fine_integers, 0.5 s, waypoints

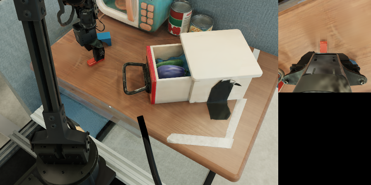R 263 181 34, 1 0 -100, 30 95 0, 41. Camera -75 -203 504, 50 35 -79, 58 -82 0
26296,18145,3440,4744,30939,11,4083

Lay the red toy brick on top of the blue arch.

26077,17732,1735,4862,31015,-81,4022
